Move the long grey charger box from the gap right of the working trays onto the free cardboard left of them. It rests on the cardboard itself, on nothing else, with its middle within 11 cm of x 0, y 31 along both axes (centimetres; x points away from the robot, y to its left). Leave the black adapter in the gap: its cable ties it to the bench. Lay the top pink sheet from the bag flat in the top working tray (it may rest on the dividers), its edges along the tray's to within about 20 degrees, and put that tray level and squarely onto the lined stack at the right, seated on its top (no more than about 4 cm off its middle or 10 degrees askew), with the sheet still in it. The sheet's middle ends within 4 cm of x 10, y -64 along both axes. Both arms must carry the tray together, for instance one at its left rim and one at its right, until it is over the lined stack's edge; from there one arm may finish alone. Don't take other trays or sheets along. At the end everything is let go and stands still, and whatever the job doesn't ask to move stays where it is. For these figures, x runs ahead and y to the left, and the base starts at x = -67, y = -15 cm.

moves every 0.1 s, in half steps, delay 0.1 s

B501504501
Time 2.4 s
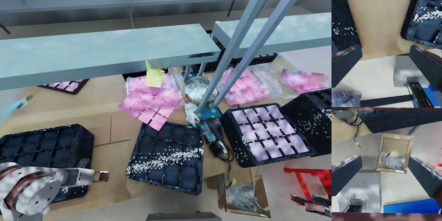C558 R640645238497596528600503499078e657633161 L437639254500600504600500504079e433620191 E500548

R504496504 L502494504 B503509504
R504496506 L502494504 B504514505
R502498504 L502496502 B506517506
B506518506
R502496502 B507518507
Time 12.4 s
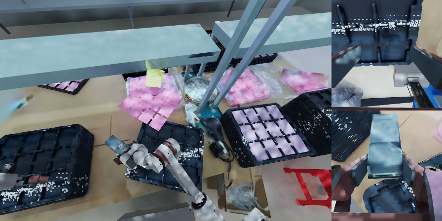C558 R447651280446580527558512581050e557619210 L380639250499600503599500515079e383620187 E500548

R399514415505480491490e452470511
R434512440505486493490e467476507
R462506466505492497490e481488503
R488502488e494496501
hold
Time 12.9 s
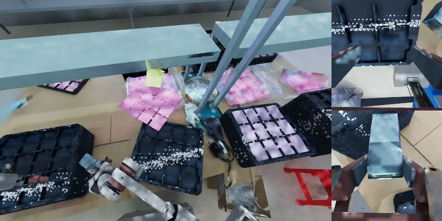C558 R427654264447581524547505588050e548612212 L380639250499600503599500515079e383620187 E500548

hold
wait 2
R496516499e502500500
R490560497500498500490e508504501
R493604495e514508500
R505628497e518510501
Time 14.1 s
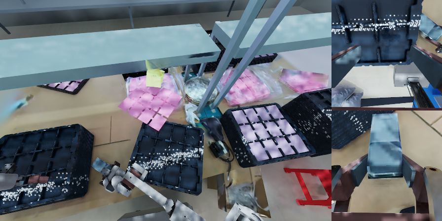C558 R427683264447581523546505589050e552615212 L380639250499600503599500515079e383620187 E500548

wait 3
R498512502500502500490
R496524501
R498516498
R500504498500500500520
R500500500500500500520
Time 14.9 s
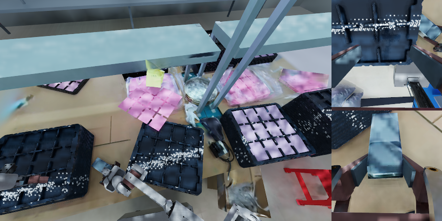C558 R426685264447581524547505588050e551615211 L380639250499600503599500515079e383620187 E500548

R500500500500500500517
R502500500500500500505
hold
Re495502493
Re493502491
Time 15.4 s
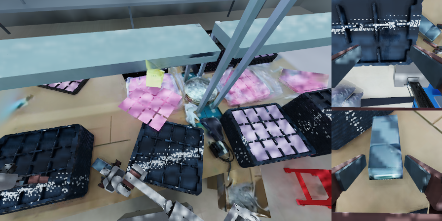C558 R426685264446581524547505588068e551615212 L380639250499600503599500515079e384619188 E500548

R500454498 L526474530508492489467
R500406500 L554448562515484478467
R510392501500500500483 L561438571518482474477
R522392499502500500483 L561438569518482472500
R549410495502500500465 L563438569518482474500e563470543
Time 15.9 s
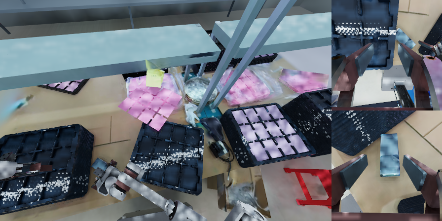C558 R427667262447581523546506588058e553614215 L390629262513598515595483526045e391615195 E500548

R572424490502500500476 L563436569518482474500e559470541
R545458496502500502486 L537464540510490485500
R513490506 L507492507
R503498505
R501498504
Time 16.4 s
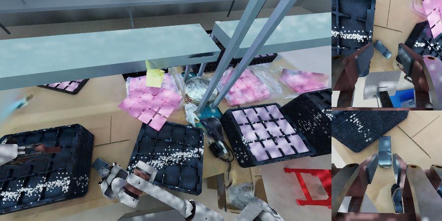C558 R438655261446581524547505588027e561615218 L400618274525593527589467532045e401611202 E500548

R501498504
R501498504
hold
hold
hold
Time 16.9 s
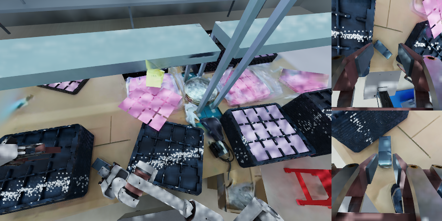C558 R438655261446581524547505588027e562615218 L400619274525593527589467532045e401611202 E500548

R508502499499500496500e500500500
R533510493497498490500e508502499
R565518485498494484500e522508499
R594524481495490475500e533512498
R619526474494488471500e536512499
R636522466492486469500e545514498
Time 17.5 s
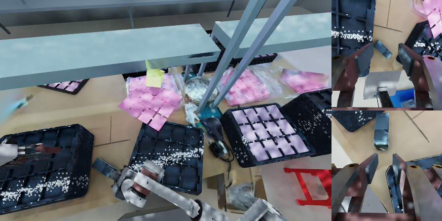C558 R454659257459589518541500591027e566617217 L400619274525593526589467532045e401611202 E500548

R646520464491484464500e545514496
R653514461489484464500e543512496
R649506458488486468500e545512494
R635498460490488470500e541510494
R616494466489488474500e533508495
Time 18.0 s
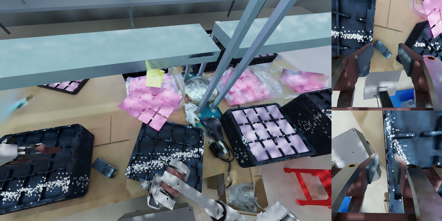C558 R495663246489599505527498596027e577620216 L400619274525593526589467532045e401611202 E500548

R586494474492490483500e527506496
R551496485495496489500e516504498
R517498496e504500501
hold
hold
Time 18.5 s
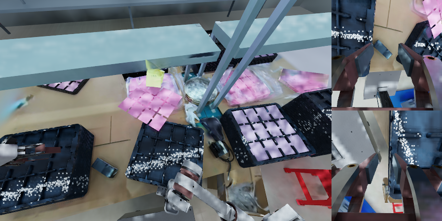C558 R510661241500600499521500598027e583622215 L400619274525593526589467532045e401611202 E500548

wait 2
R513500492e513506494
R550498475498500502500e545516478
R589496454e580526461
R618494440500502502500e602530448
R623490432e605524440
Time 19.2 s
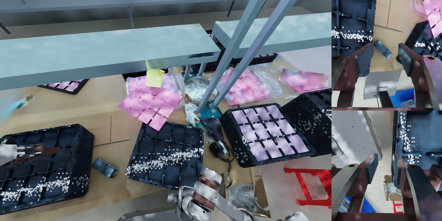C558 R523660234499600498520502598027e592625211 L400619273525593527589467533045e401611202 E500548

R610492439502500498500e590516446
R570496459e556508463
R531498484e522502487
R506500497
hold
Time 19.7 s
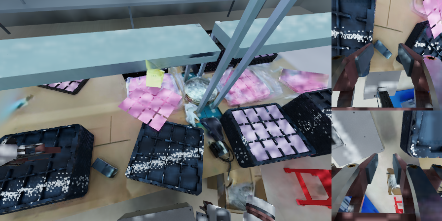C558 R543659223500600499521501598027e610628200 L400619274525593526589467532045e401611202 E500548

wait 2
L505500505500502498500e502500500
L516506516503504494500e504502499
L532514529507508491500e509506495
L549520541510512485500e515508492
L564526551513514482500e519510491
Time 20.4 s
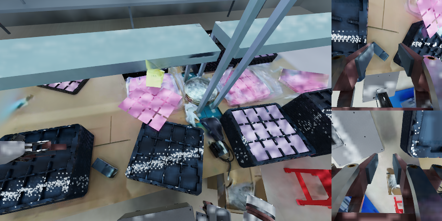C558 R543659223500600499521501598027e610628200 L405621278531591529588461527045e402612201 E500548

L579528559515514476500e522512487
L590528563516514470500e524512485
L600528566519512466500e529512484
L603524569521508465500e531514482
L603520571521504463500e533514480
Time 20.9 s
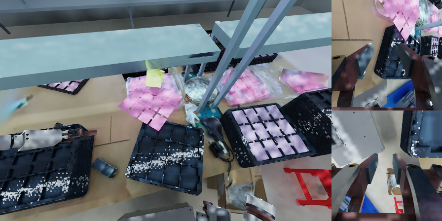C558 R543659223500600499521501598027e610628200 L428627296557572538576436507045e409615197 E500548

L601516571520498458500e535512481
L589514569518492456500e535512479
L575518567516486458500e536512477
L560522565514480460500e536512475
L544528561511476461500e536510475
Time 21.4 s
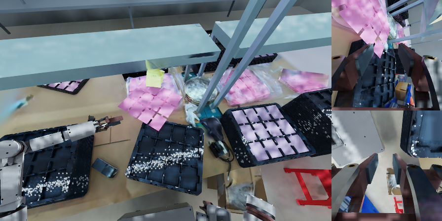C558 R543659223500600499521501598027e610628200 L452631317576536555546411496045e418619191 E500548

L528538556505470462500e536510477
L513550550501468466500e534508476
L502562541496466471500e531506478
L493570533493466477500e531506478
L489576523491468481500e527504482
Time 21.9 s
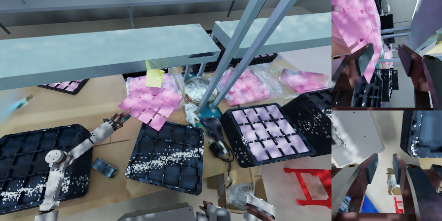C558 R543659223500600499521501598027e610628200 L456643332562511578516401501045e427621185 E500548

L488578512488472482500e523504483
L489572507488474486500e520502485
L492564501489480490500e518502488
L496548497493486495500e511500491
L496528497494492497500e507500495
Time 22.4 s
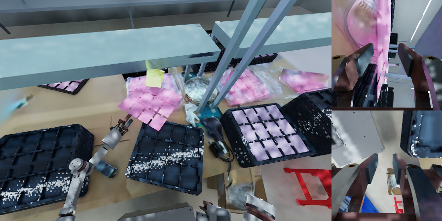C558 R543659223500600499521501598027e610628200 L453661335543512590501401513045e432622181 E500548

L500508498e502500498
hold
hold
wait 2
L505502511
L507502521
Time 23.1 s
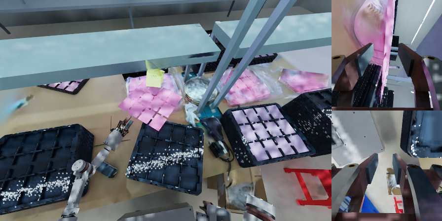C558 R543659223500600499521501598027e610628200 L453665334541514590500401515045e432622181 E500548

L509502525e462498523
L506502527e456498526
L509504525
L509504525
L508500527
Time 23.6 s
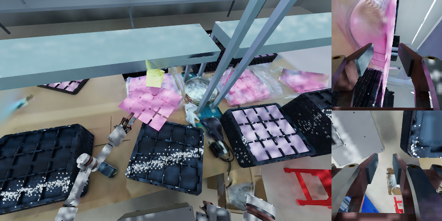C558 R543659223500600499521501598027e610628200 L456666341541514590500401515045e426620187 E500548

L502500516e473490520
L499486506505500497475e478506501
L500476498509500495475
L500486500505500497464
L500498500500500500479
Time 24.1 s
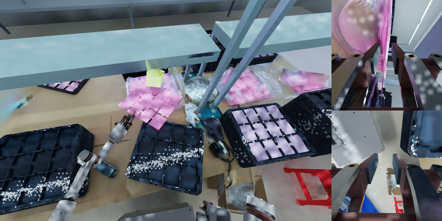C558 R543659223500600499521501598027e610628200 L456663344541510591498401512015e423617192 E500548

L498496502500500500492
L500500500500500500493
L498500500500500500493
L499466496508500497493
L497434494517498492493
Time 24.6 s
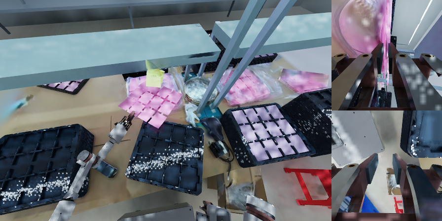C558 R543659223500600499521501598027e610628200 L455661344541508591497401511008e423619189 E500548

L516434460511494493493
L534442428501492496493e499574379
L542438417500492498493e452574380
L557438411502496500493
L528476445
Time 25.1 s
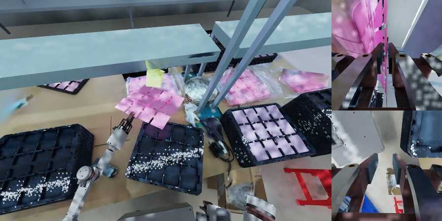C558 R543659223500600499521501598027e610628200 L461645331535502594492400505008e423630170 E500548

L510490483e525502479
hold
hold
hold
L502500498e498502498
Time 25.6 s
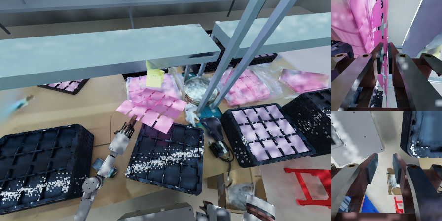C558 R543659223500600499521501598027e610628200 L465642326535502594492400505008e428632163 E500548

L509500491502498502493e495504491
L519500482504494503493e492508483
L532502472506494501493e489510476
L542504461506494501493e486512472
L545506450504492501493e497512461
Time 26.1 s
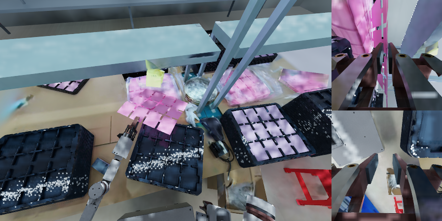C558 R543659223500600499521501598027e610628200 L469642322530499595493400501008e425634159 E500548

L552508434504490499493e498512455
L562512420504490499493e491514452
L566518406501492496493e484512453
L561522395499492496493e483512451
L554524388499490496493e485510451
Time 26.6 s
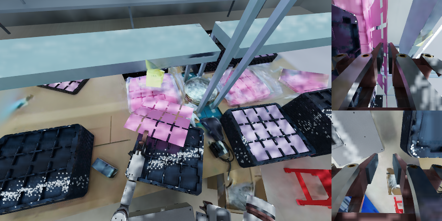C558 R543659223500600499521501598027e610628200 L482644302520496598492400497008e422637148 E500548

L555524382497492495493e487508452
L547528381493494495493e486506454
L538526386493494495493e488504458
L530524397493494495493e491502462
L527518411493496495493e494502471
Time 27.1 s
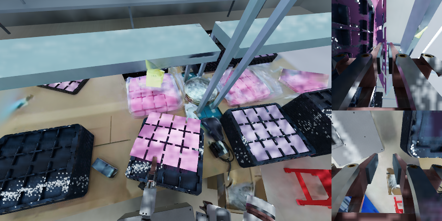C558 R543659223500600499521501598027e610628200 L494651272511500599487401501008e418639136 E500548

L517514434494496497493e495500479
L512508459e498500488
L504502486e499500494
hold
hold
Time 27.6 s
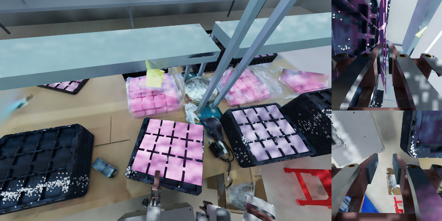C558 R543659223500600499521501598027e610628200 L497653260508503600486401504008e418639131 E500548

hold
hold
L498504500483500504514
L495508503469500506513
L493506505465498503522e551488455
L497504508465498505513e556488472
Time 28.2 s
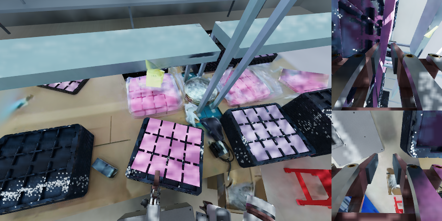C558 R543659223500600499521501598027e610628200 L496655260509519598491402519021e420639128 E500548

L497508506465498505516
L499512504465500505510
L498502498467500505510
L497494494467498505505
L497494490481500503500e504500533
